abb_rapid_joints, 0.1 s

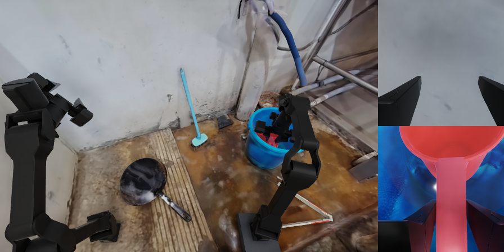R joints -17 110 109 -87 0 6, 349 -413 171, 3 -1 -100, -39 -92 0, 27. L joints 15 70 93 -36 0 -119, 351 402 455, 94 25 -23, 6 52 85, 63. Camera -95 -11 796, 65 -1 -76, -1 -100 0
T_ROB_R: MoveAbsJ [-16.6,110.3,109.4,-87.3,0.2,6.3], vmax, fine, tool0;
T_ROB_R: g_MoveTo 27.4;
T_ROB_L: MoveAbsJ [14.8,69.7,92.8,-36.3,-0.1,-119.2], vmax, fine, tool0;
T_ROB_L: g_MoveTo 63.3;

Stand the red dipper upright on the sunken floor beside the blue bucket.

T_ROB_R: MoveAbsJ [-16.6,107.6,108.3,-85.7,0.3,6.4], vmax, fine, tool0;
T_ROB_R: g_MoveTo 0.0;
T_ROB_L: g_MoveTo 64.6;
